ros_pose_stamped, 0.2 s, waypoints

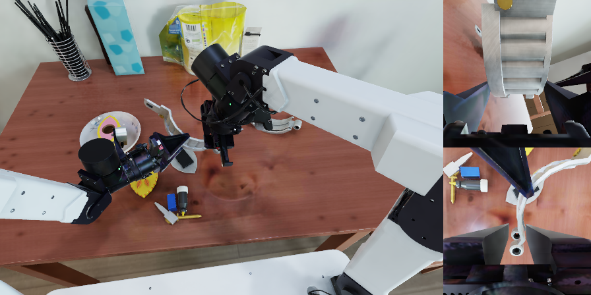R 314 -43 189, 28 31 -91, 95 3 31, 21. L 333 16 154, 53 -84 -10, -29 -30 91, 62. Camera -35 -37 623, 59 -6 -80, -11 -99 0
right_pose: {position: {x: 0.3137, y: -0.0430, z: 0.1890}, orientation: {x: -0.661, y: -0.719, z: -0.212, w: 0.000}}
right_gripper: {position: 0.0207}
left_pose: {position: {x: 0.3335, y: 0.0156, z: 0.1543}, orientation: {x: 0.740, y: 0.056, z: 0.316, w: 0.591}}
left_gripper: {position: 0.0618}

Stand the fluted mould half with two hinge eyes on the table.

right_pose: {position: {x: 0.3178, y: -0.0390, z: 0.1814}, orientation: {x: -0.662, y: -0.718, z: -0.215, w: -0.001}}
right_gripper: {position: 0.0198}
left_pose: {position: {x: 0.3333, y: 0.0157, z: 0.1541}, orientation: {x: 0.741, y: 0.056, z: 0.316, w: 0.590}}
left_gripper: {position: 0.0204}
